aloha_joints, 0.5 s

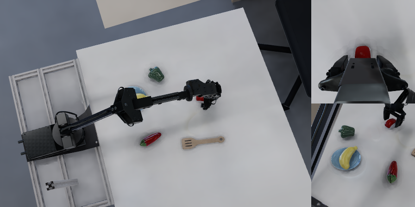R joints -1 51 -35 5 75 18, 469 -5 25, 0 0 -100, -40 -92 0, 55. Camera 236 -195 1452, 4 15 -99, 96 -28 0
[-0.016, 0.884, -0.615, 0.088, 1.310, 0.308, 0.99]

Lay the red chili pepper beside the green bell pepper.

[-0.088, 0.519, -0.088, 0.101, 1.150, -0.009, 1.00]
